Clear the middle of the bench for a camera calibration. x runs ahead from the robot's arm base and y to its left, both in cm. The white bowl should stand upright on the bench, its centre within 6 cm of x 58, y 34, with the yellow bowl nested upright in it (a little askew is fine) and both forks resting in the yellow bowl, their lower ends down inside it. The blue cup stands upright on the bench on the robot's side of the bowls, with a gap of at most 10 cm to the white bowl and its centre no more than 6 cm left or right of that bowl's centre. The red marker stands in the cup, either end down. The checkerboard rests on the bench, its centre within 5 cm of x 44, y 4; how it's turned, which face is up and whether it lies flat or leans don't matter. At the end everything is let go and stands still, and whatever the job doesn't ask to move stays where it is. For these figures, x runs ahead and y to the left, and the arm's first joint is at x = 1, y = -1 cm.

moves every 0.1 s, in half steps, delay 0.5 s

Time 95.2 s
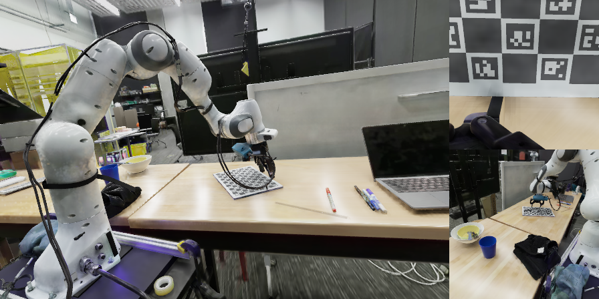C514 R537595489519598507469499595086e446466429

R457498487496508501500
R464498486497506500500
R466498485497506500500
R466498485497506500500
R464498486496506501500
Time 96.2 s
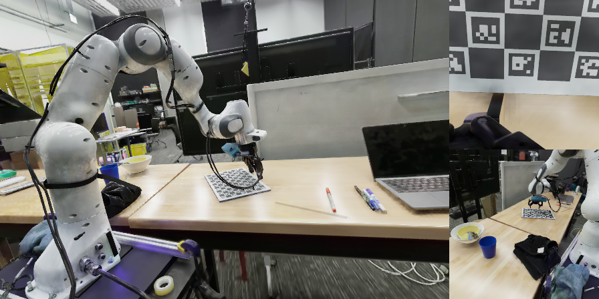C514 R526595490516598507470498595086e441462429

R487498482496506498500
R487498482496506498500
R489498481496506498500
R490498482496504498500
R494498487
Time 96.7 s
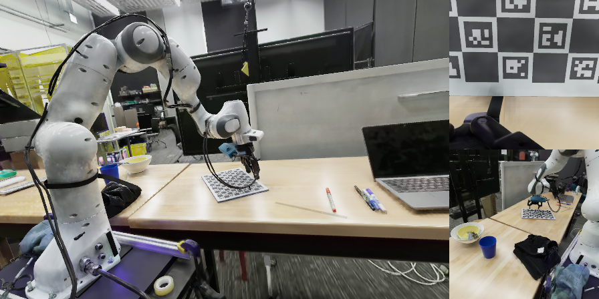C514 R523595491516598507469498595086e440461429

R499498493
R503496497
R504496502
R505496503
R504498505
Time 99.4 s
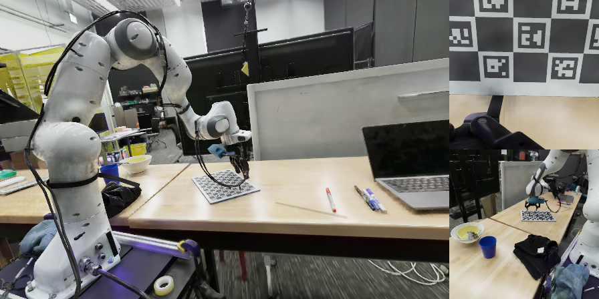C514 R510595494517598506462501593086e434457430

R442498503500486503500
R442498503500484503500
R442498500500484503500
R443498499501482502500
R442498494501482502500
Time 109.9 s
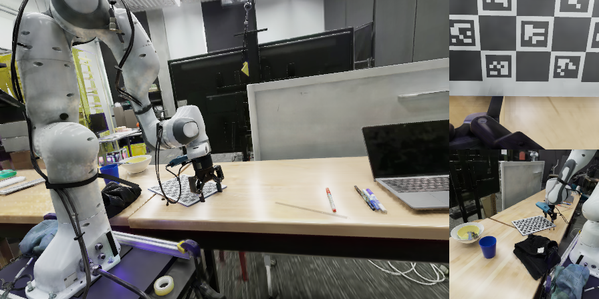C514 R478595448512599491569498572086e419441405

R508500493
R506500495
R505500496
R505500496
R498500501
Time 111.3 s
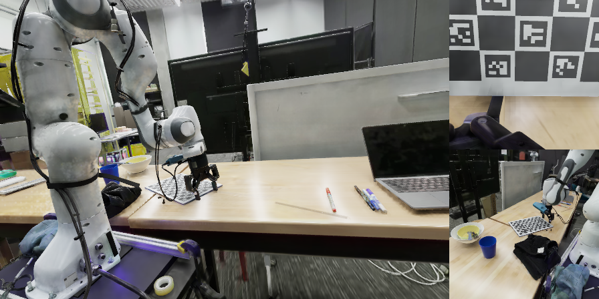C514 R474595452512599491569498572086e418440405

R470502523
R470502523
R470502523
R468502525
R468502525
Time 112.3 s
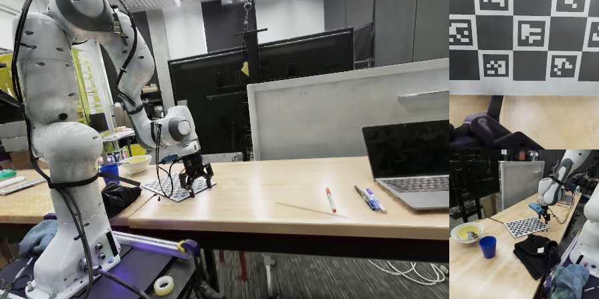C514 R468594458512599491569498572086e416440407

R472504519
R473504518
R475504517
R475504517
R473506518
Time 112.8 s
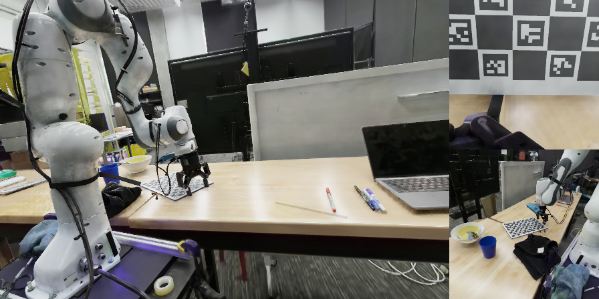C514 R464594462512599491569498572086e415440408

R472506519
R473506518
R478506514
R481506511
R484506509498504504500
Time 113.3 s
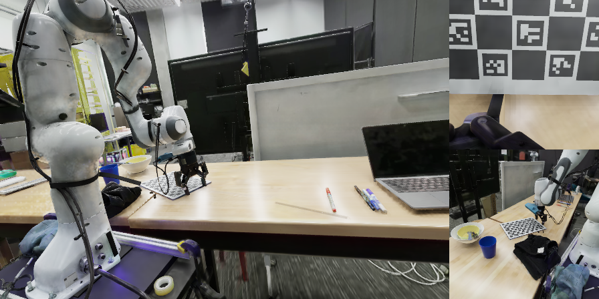C514 R462594464512599491569498572086e415440408

R485506507
R485506507
R485506507
R487506506
R493504504
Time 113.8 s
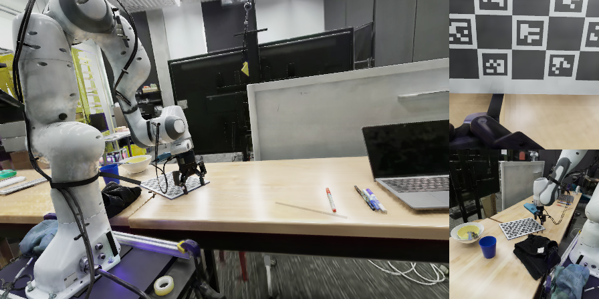C514 R461594466512599491569498572086e414440409

R497504503
hold
hold
hold
hold
hold
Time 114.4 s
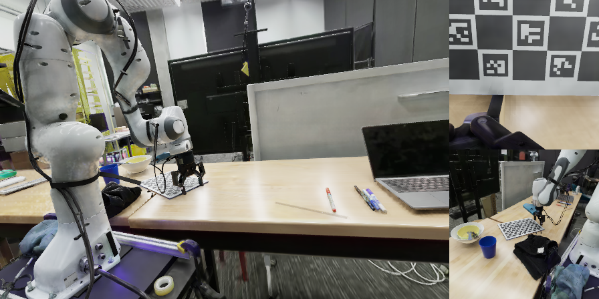C514 R459595467510599490570500571086e414441410

R505476496
R506454495
R517432486500500500500
R526416478503502500500
R559422455508510503500
R589434431512520508500
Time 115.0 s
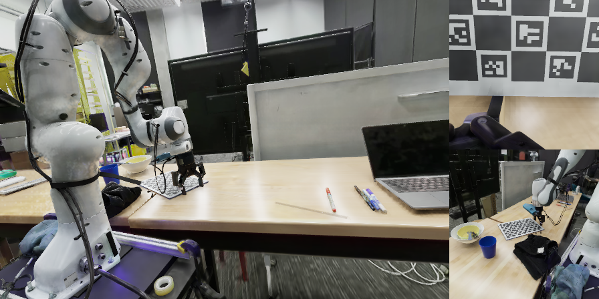C514 R459595467510599490571500571086e414440409

R626454407516530510493
R645470393518534511493
R654478391518538511489
R657484394519538510495
R659488397519538510491
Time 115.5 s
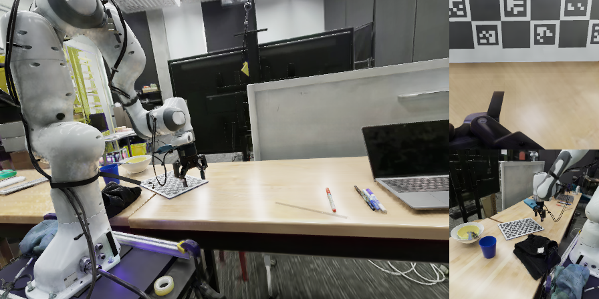C514 R465584464507599491575500566086e411439402

R661492398519538510500
R665496397518538508490
R668498397518540506495
R671500395517540504491
R671500392517540504495
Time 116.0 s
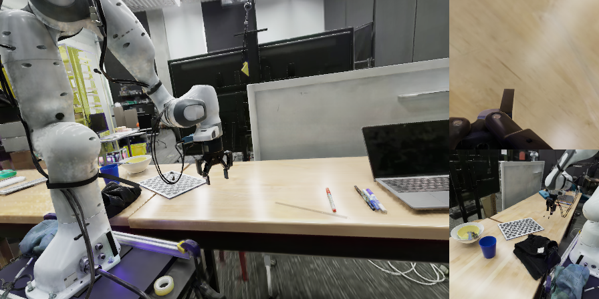C514 R489579448499600502588500547073e414438397

R673500388518540503491
R674502387518540503495
R674502384518540500492
R673504382518540500495
R666506386516538500492
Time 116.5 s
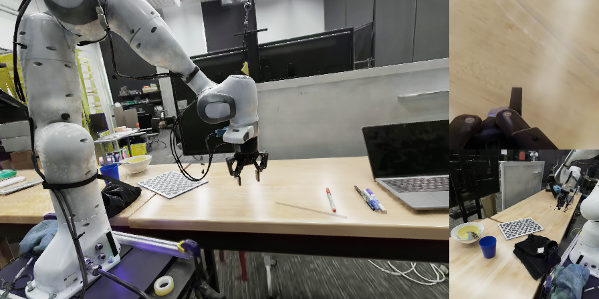C514 R520576429497598519598500518058e427443401

R657508388514536498500
R638510399511530498495
R619510411509526498500
R592510426507522499500
R571510439504518499500
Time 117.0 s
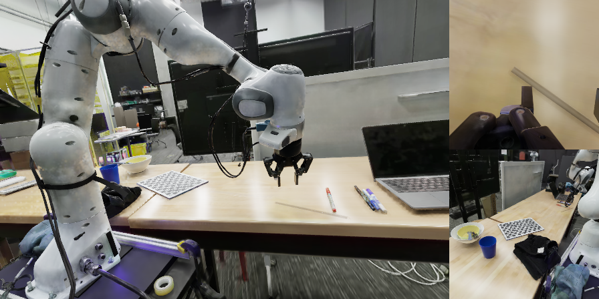C514 R549574413503594535600500490047e443452402

R546510452501514502500
R527510461498510501500
R517508467497508503500
R509508468497508503500
R505506466498508501500
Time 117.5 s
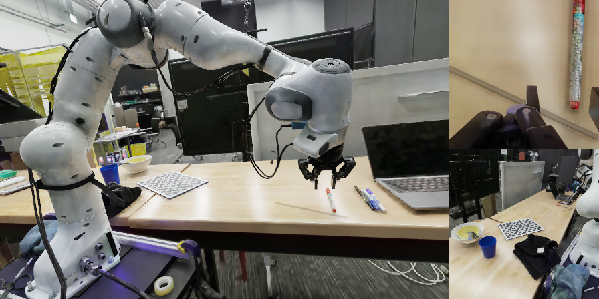C514 R569573401511590542597499476042e455461400

R504508465498508501500
R504508468498506501500
R503506479
R502504490
hold
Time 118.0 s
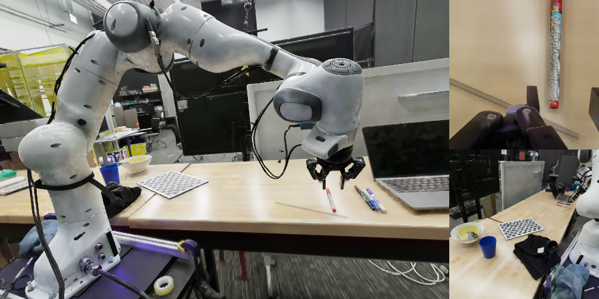C514 R572574401511590542597500475042e458464400

hold
hold
hold
R499500496
R499500496
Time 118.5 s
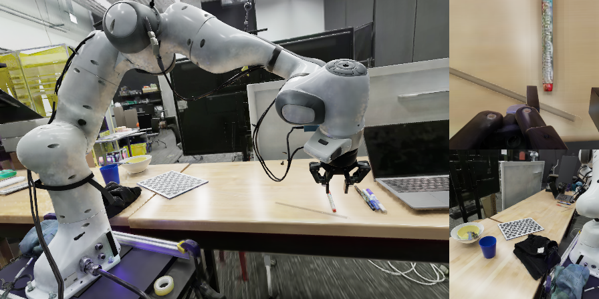C514 R572574396512590542596500471042e459465398

R499500496
hold
hold
hold
hold
hold
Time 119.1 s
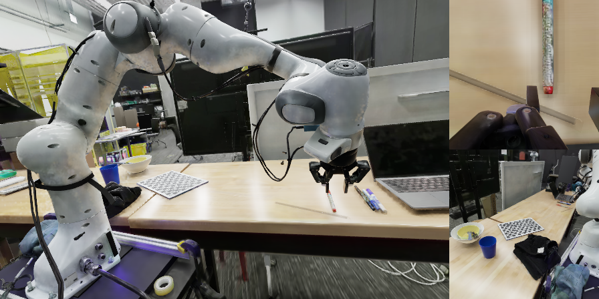C514 R572574397512590542596501472042e459465398

R502526514497500500494
R504550529497498500494
R506566537497498500495
R505560533
R508554530502500499495
R511544528503500497495
R512536526503502497495
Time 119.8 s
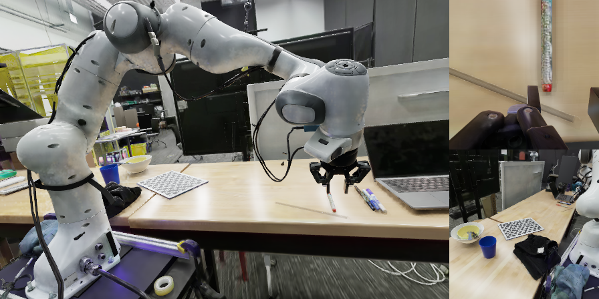C514 R572576397512591540596500472036e459465399

R514530525
R514526522506502498500
R513522521506502498500
R513520518506502498500
R513520518505502496500
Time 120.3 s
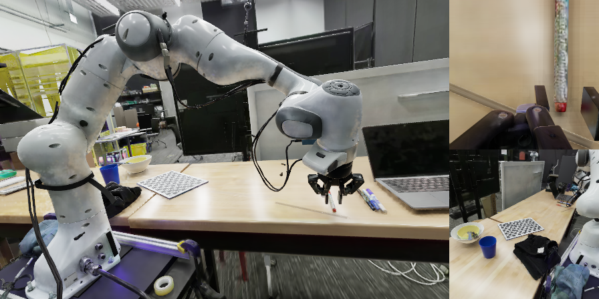C514 R572586402510592538596500473031e462469401

R511520519505502496500
R511518519505502496500
R509512516506500498500
R509508513506500498500
R509504511506502498500
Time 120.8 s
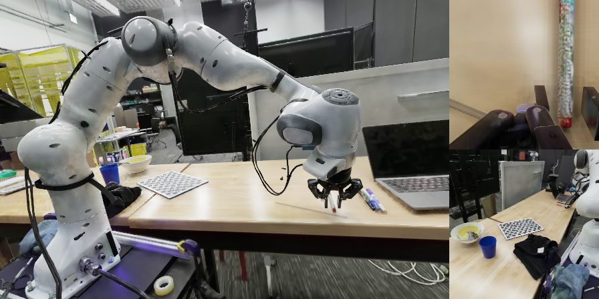C514 R573590404510592538596501473031e464472402

R509502511506502498500
R508502509506502498500
R506502510506502498500
R505504509
R502502506
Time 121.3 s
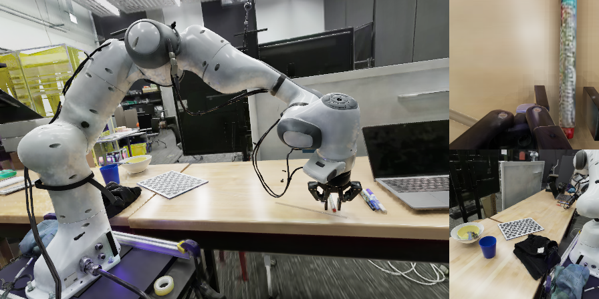C514 R573592405510592537596501473031e464473403

R501502504
hold
hold
hold
hold
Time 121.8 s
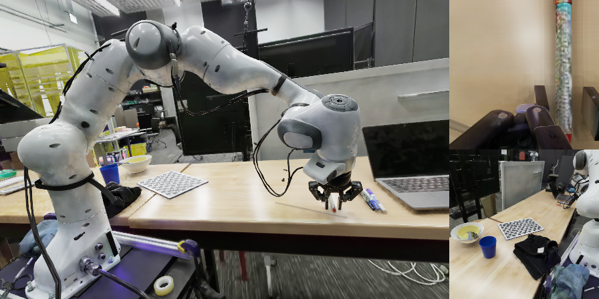C514 R574592406511591539596501471031e465473403

R497500500500498500488
R497498500500500500488
R497498500500500500473
R499498498500500500482
R499498498500500500483
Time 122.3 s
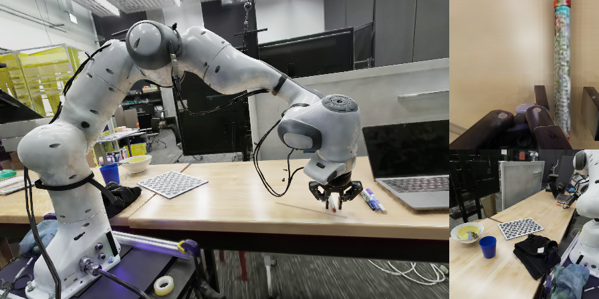C514 R574592406512591540596500472031e465474403

R497498497500500500490
R497498497500500500490
R497498497500500500490
hold
hold
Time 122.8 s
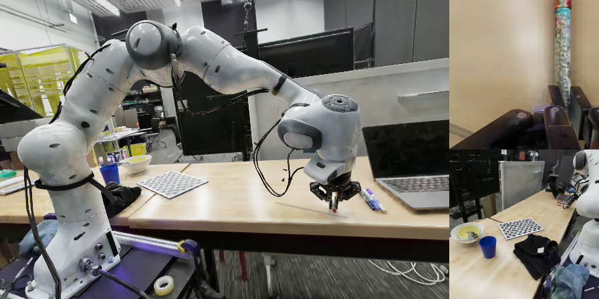C514 R574592407511591540596500473011e465473403

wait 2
R497468497
R497438497
R496394498
R494358500
R489380502
R484418500
R480462499497502505490
R479492497495502507490
R478502496495502510490
R480498496494502508490
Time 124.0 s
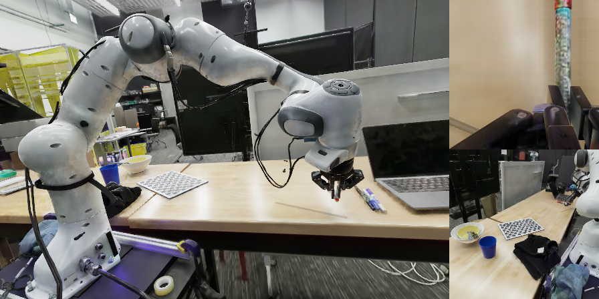C514 R576581406513590541596498474011e462470402

R485494497495502507490
R492490499
R493490501
R496492498
R497496500
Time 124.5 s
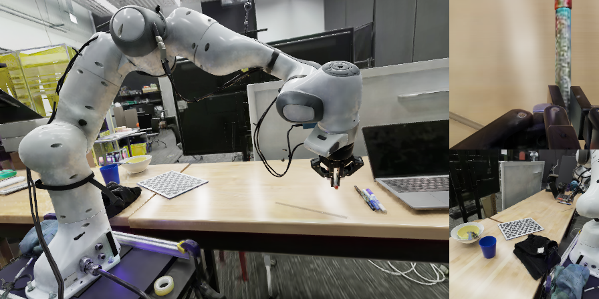C514 R576574407513590541596498474011e459466401

hold
hold
hold
hold
R486496520497494500490
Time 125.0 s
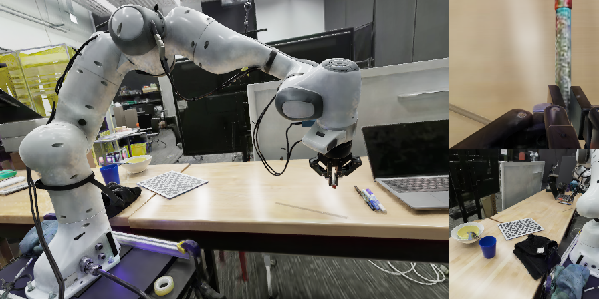C514 R574573406511591539596500473011e459465402

R469492537494488500490
R438484572489476499490
R413476599483468499490
R393468618477460498490
R383464625475458495490
R379462626475456495490
R378462622476456494490
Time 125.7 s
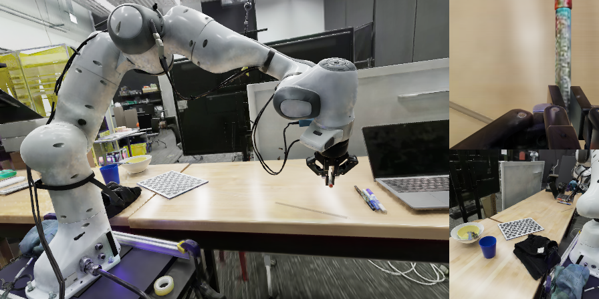C514 R570573411508592538598501478011e455462404

R377464614477456491490
R376464610478456490490
R373464607478456487490
R372462608480456486490
R372460608480454483490
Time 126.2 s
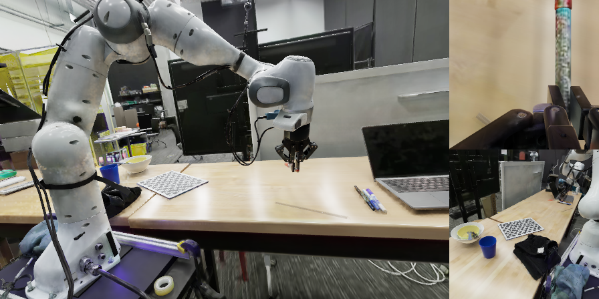C514 R549567436497597524600502507011e442453410

R371460611481454484490
R370458610483454483490
R370458607483454483490
R365460598484454482490
R359460590484454482490
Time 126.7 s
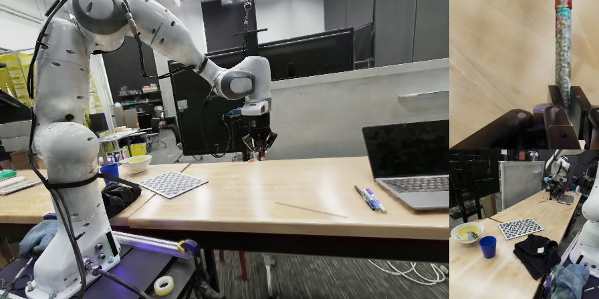C514 R524562458496600505593502537011e427445410

R352458583486454481490
R350456577486452481490
R348456575486452481490
R348456575485452479490
R346458570486454478490
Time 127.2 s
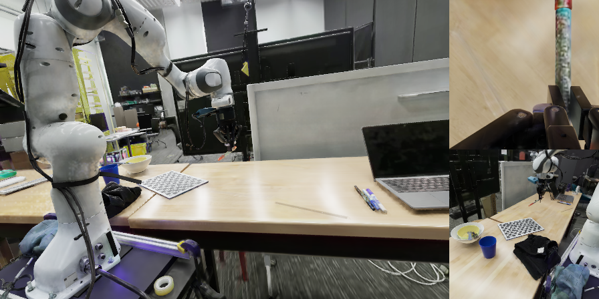C514 R497556479507599492577500564011e415440406

R346460567489454478490
R343462557492454478490
R340460551493454477490
R339460546495454476490
R335460545495454476490
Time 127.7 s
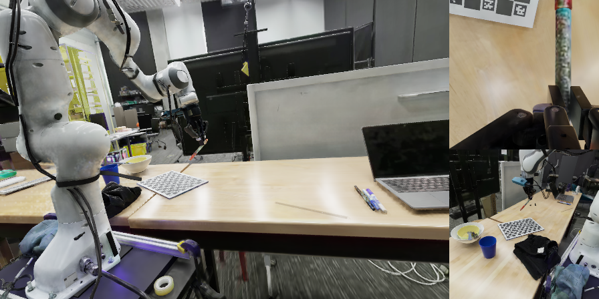C514 R466549494524596486552500585011e407438401

R335462545495454476490
R335462545496454477490
R334464543498456476490
R331462543499456477490
R327462544502456477490
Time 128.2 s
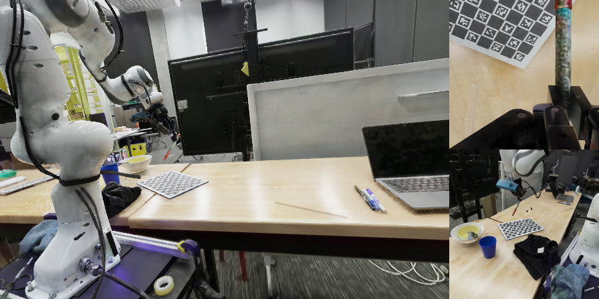C514 R434542504543590491523499597011e400437398

R322464545503456479490
R322468545503458479490
R322472545501458480490
R338484545500462482490
R352496543498468486490
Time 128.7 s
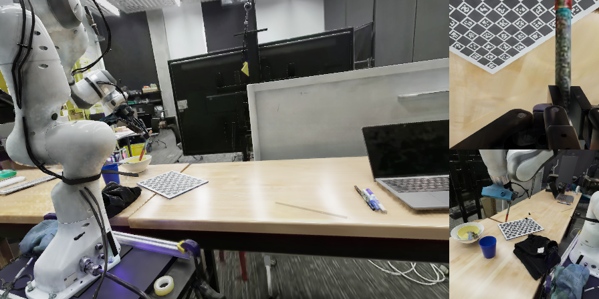C514 R402536508558581505493498600011e394437397

R382522538496476490490
R407542536496482493490
R434564531495490497490
R451576526494494500490
R466584522494498502490
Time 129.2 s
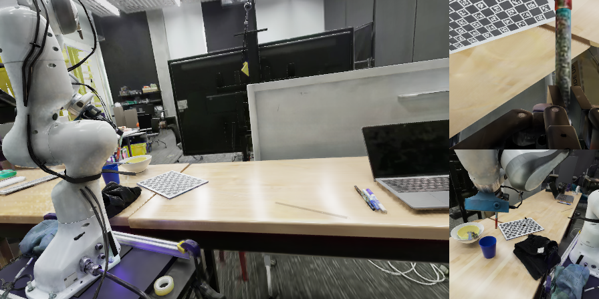C514 R372529512566571526466497594011e390438400

R470586521495498504490
R470588518497498505490
R469590516495498507490
R472592514495498507490
R474594512495498507490
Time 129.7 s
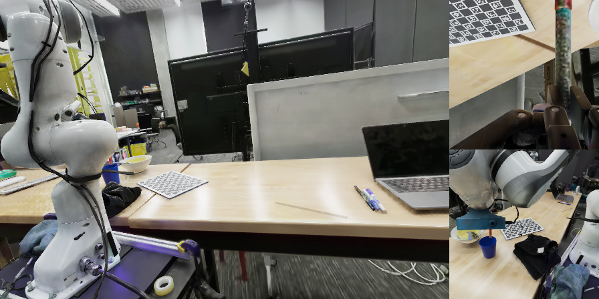C514 R363538514568567531459499591011e387440409

R474584512497498508490
R475576511497498508490
R478554511498498507490
R478536511498498507490
R481524511498498507490
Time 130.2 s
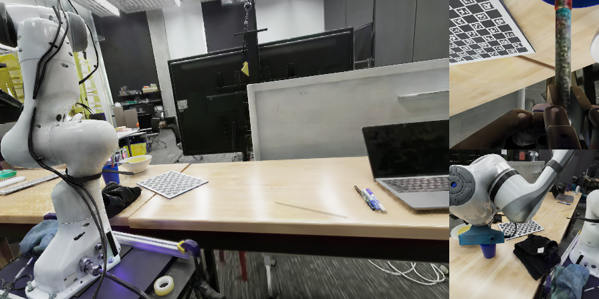C514 R362551514568566531459500591011e385443417

R481518511497498508490
R481518511495498507490
R481518511495498507490
R485516510497498505490
R488512508
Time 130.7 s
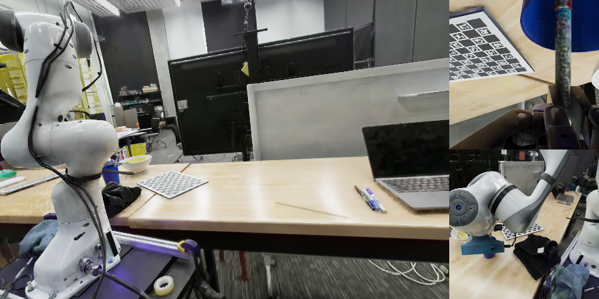C514 R361559514568566531459500591011e384445423

R492506507
R494502505
hold
hold
hold
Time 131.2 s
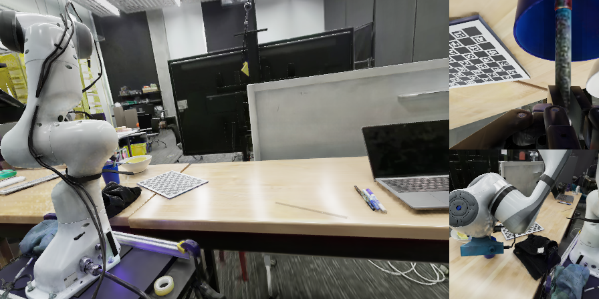C514 R359560515566568531458499591011e384445423

R502498496
R503498495
R503498495
R503498495
R503498495
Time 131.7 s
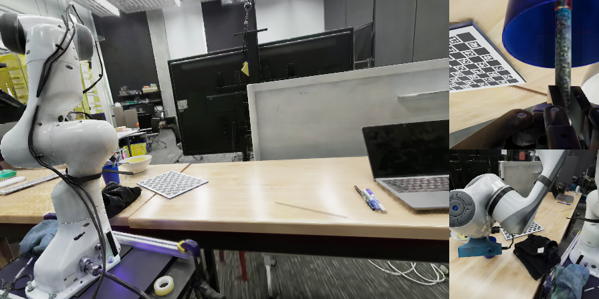C514 R358561516566569531458499591011e384446425

R503498495
R502498496500502500532
R502498496500502500532
R503498497499502498530
R503496497499502498521
R503496497500500500511
hold
